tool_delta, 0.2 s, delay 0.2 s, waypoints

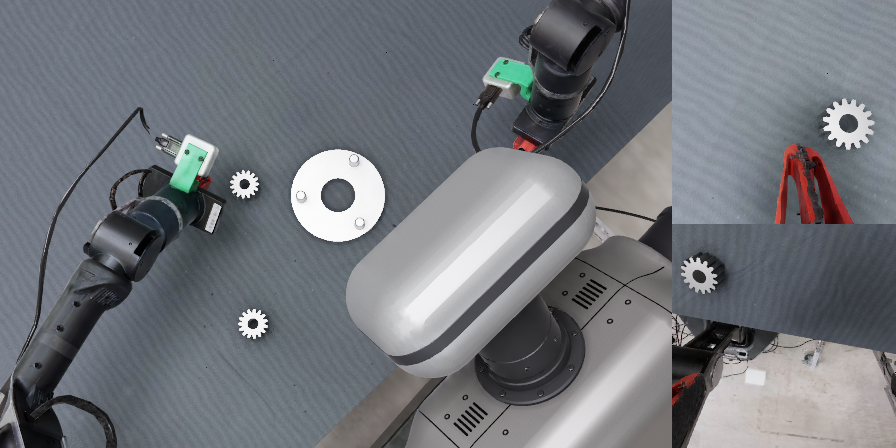R 272 1031 293, 12 98 -16, 58 6 81, 96. L -182 1126 250, 25 82 51, 90 0 -44, 0. Camera 1207, 0 99 17, 100 0 0

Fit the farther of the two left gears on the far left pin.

R500500500 L502506505500499500541
